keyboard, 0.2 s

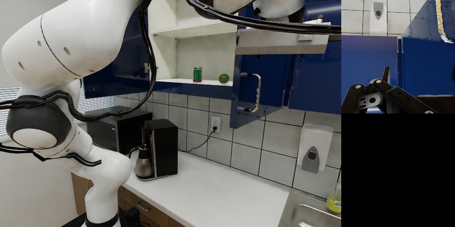R 269 -27 487, 46 53 71, -84 -1 54, 88. Camera 742, 0 24 97, 100 0 0

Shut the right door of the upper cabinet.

> a1 f1 w1
